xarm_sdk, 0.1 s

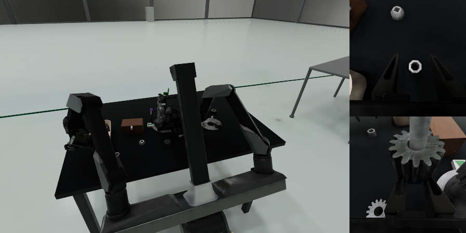R 322 80 77, 26 92 -31, 96 -27 2, 22. L 247 329 65, 13 -81 -57, -99 -14 -2, 45. Camera -512 246 680, 81 -25 -53, -29 -96 0
right.set_servo_cartesian([322.1, 80.3, 77.1, 176.8, -72.0, 77.6])
right.set_gripper_position(200)
left.set_servo_cartesian([246.8, 329.4, 64.9, -177.6, -55.3, -83.8])
left.set_gripper_position(407)

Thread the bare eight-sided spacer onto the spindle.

right.set_gripper_position(0)
left.set_servo_cartesian([244.0, 342.3, 57.9, -179.4, -55.3, -82.7])
left.set_gripper_position(401)
